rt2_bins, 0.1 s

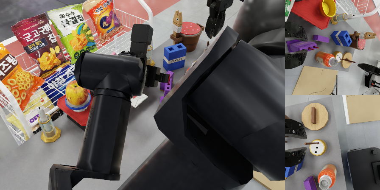R 313 -423 185, 1 0 -100, 20 98 1, 22. L 331 -98 179, 12 -76 -64, -96 -26 12, 24. Camera -13 426 726, 44 -55 -71, -78 -62 0

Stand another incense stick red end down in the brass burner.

0 128 128 128 128 128 128 194 125 124 129 129 127 124 187
